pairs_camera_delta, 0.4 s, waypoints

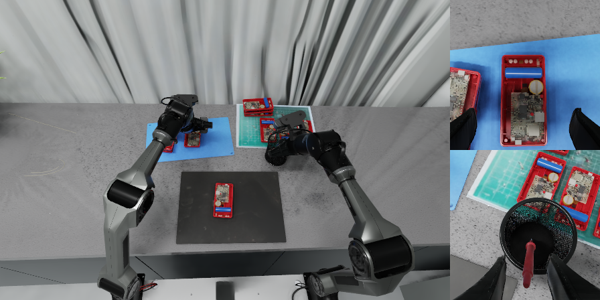R 194 -18 832, -19 -3 98, 93 -33 17, 32. L -126 -86 933, 0 1 100, 100 1 0, 80. Camera 821, 2 -56 -83

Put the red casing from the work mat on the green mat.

R: position x=-35 y=+27 z=-47 rotation rx=-2.1 ry=-0.3 rz=+3.1 grip=+40 | L: grip=-1
